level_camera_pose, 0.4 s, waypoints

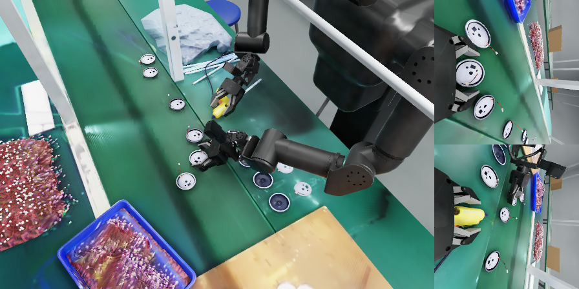R -4 939 857, -57 57 -59, -72 -1 69, 59. L -82 959 649, -80 58 16, 20 0 98, 81. Camera 963, -1 81 59, 100 1 0
R499735464443557441428499569059 L480740412420558516520500598081

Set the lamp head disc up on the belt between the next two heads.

R498721461443557441428499569060 L485732410420557517521501598082
